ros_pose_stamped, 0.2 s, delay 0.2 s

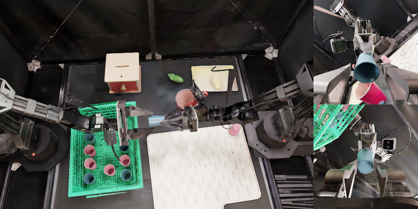R 2 -21 223, 0 100 -1, -70 0 71, 31. L 2 21 226, -1 -100 0, -70 0 -71, 48. Camera -305 1 968, 45 0 -90, -5 -100 -2
right_pose: {position: {x: 0.0021, y: -0.0212, z: 0.2228}, orientation: {x: -0.269, y: 0.657, z: 0.652, w: 0.267}}
right_gripper: {position: 0.0306}
left_pose: {position: {x: 0.0020, y: 0.0214, z: 0.2265}, orientation: {x: 0.266, y: -0.655, z: 0.654, w: 0.271}}
left_gripper: {position: 0.0481}

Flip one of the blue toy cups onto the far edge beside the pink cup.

right_pose: {position: {x: 0.0076, y: -0.1150, z: 0.2011}, orientation: {x: -0.368, y: 0.702, z: 0.536, w: 0.290}}
right_gripper: {position: 0.0249}
left_pose: {position: {x: 0.0085, y: 0.0818, z: 0.2203}, orientation: {x: 0.293, y: -0.700, z: 0.604, w: 0.243}}
left_gripper: {position: 0.0523}
